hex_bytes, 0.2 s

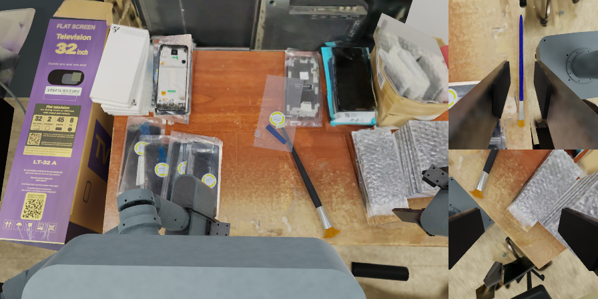R 353 772 152, -19 97 17, 67 0 74, 88. L -10 872 87, 37 93 -7, -12 -2 -99, 28. Camera 927, 0 95 30, 100 0 0

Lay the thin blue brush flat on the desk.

8008008008008008000007BA7F68857EB7F87FBB35
